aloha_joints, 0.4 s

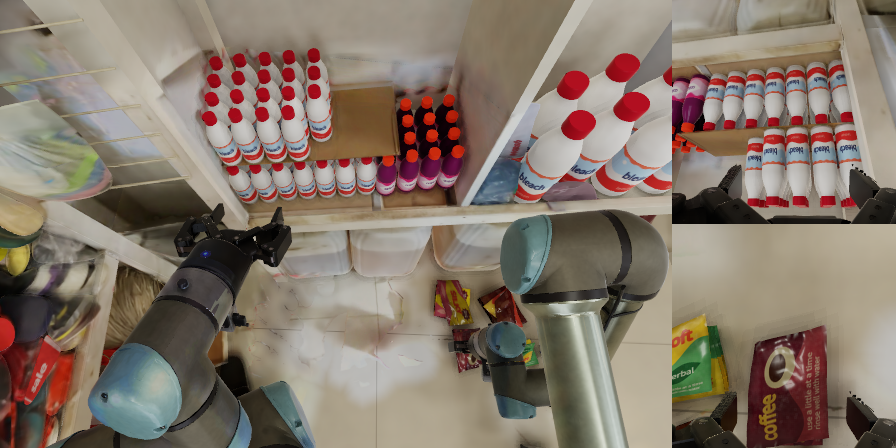R joints 102 -10 132 -212 -90 5, 277 -188 68, 0 0 -100, -13 99 0, 87. L joints -61 -34 -152 -31 66 17, 375 307 731, 84 0 -54, -1 100 -1, 88. Camera 166 111 1253, 36 11 -93, 13 -99 -7
[-1.070, -0.591, -2.649, -0.538, 1.147, 0.290, 1.00, 1.773, -0.178, 2.299, -3.701, -1.578, 0.089, 0.99]

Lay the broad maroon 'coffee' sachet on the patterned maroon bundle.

[-1.070, -0.591, -2.649, -0.538, 1.147, 0.290, 1.00, 1.785, -0.315, 2.521, -3.787, -1.578, 0.102, 1.00]
